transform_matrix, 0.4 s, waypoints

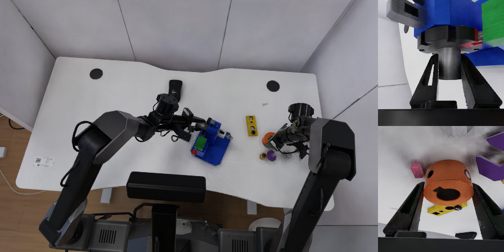R 385 -345 25, 17 20 -97, -76 66 0, 60. L 395 -59 93, 22 -85 -49, -65 24 -72, 26. Camera 40 -35 947, 37 2 -93, 9 -100 1
right matrix: -0.634 -0.755 0.167 0.385 -0.729 0.655 0.196 -0.345 -0.257 0.002 -0.966 0.025; gripper: 0.060
left matrix: -0.726 -0.652 0.218 0.395 -0.474 0.245 -0.846 -0.059 0.498 -0.718 -0.487 0.093; gripper: 0.026

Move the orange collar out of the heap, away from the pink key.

right matrix: -0.641 -0.750 0.166 0.398 -0.724 0.662 0.195 -0.350 -0.256 0.005 -0.967 0.048; gripper: 0.048
left matrix: -0.726 -0.651 0.220 0.395 -0.475 0.244 -0.845 -0.059 0.497 -0.718 -0.487 0.093; gripper: 0.014
